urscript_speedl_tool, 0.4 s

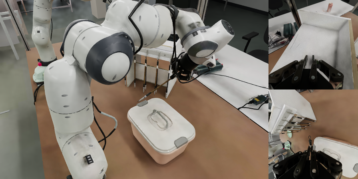R 192 535 784, -38 85 37, 57 53 -63, 7. L 92 544 1210, 51 86 -7, -12 -1 -99, 23. Camera 878, 0 62 79, 100 1 0

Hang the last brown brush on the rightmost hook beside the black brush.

speedl(in_tool([0.053, -0.114, 0.061, 0.01, 0.45, -0.21]), a=5) # right
rq_move(255) # right
speedl(in_tool([0.000, 0.000, 0.000, 0.00, 0.00, 0.00]), a=5) # left
rq_move(188) # left
